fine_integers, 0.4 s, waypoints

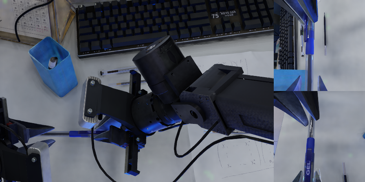R 289 97 98, 2 76 -64, 100 -3 0, 14. L 286 188 98, 56 -66 -50, -64 3 -76, 19. Camera -5 0 715, 52 5 -85, 1 -100 -6
28921,9700,9808,-17286,-16870,-8093,1403,28569,18781,9784,-14825,21718,-15177,1926

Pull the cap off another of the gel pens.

28926,9702,9815,-17286,-16870,-8095,0,28807,18782,9772,-14798,21538,-15198,1264
